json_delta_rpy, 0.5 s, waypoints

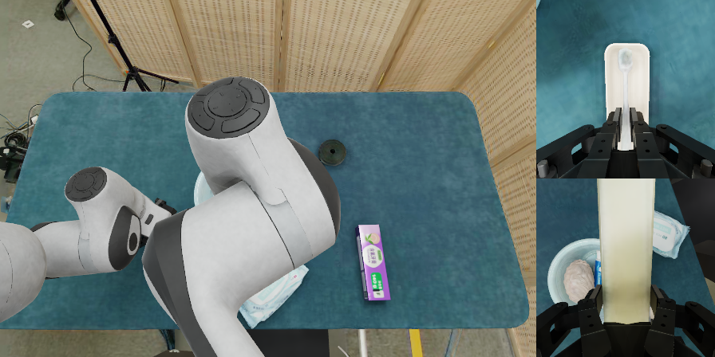R 389 29 309, 0 0 -100, -93 38 0, 50. L 400 283 39, -2 -5 -100, -93 35 0, 9. Camera 240 -12 856, 36 2 -93, 6 -100 0

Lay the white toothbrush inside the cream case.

{"right": {"position": {"x": -0.2, "y": 0.2, "z": -0.2}, "rotation": {"roll": 0.1, "pitch": 0.0, "yaw": 0.0}, "grip": 0.12}, "left": {"position": {"x": -1.2, "y": 2.4, "z": 17.1}, "rotation": {"roll": -0.9, "pitch": 0.5, "yaw": 0.1}, "grip": 0.29}}
